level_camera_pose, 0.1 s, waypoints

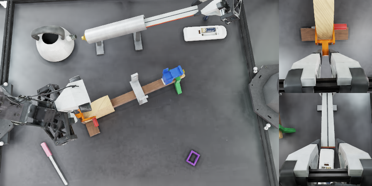R 165 628 421, -73 68 -8, -14 -3 99, 29. L -187 695 119, 23 97 10, 40 0 -92, 11. Camera 782, 0 97 26, 100 0 0
R541657355427568492486497599029 L453674280523597510540500408011

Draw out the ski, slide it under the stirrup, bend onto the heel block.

R542657355427568491487498599000 L453674280522597510540500408000
